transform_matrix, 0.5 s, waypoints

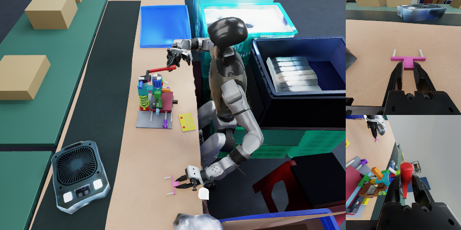R 236 -85 244, 33 94 -5, 25 -3 97, 20. L 221 374 15, 91 9 -41, 10 -100 0, 20. Camera 260 737 948, -3 -61 -79, -100 5 0
right matrix: -0.912 0.246 0.330 0.236 0.332 -0.034 0.943 -0.085 0.243 0.969 -0.051 0.244; gripper: 0.020
left matrix: 0.410 0.097 0.907 0.221 0.039 -0.995 0.089 0.374 0.911 -0.001 -0.412 0.015; gripper: 0.020

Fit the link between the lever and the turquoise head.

right matrix: -0.911 0.246 0.330 0.236 0.332 -0.034 0.943 -0.085 0.243 0.969 -0.050 0.244; gripper: 0.000
left matrix: 0.410 0.097 0.907 0.212 0.038 -0.995 0.089 0.373 0.911 -0.001 -0.412 0.025; gripper: 0.000
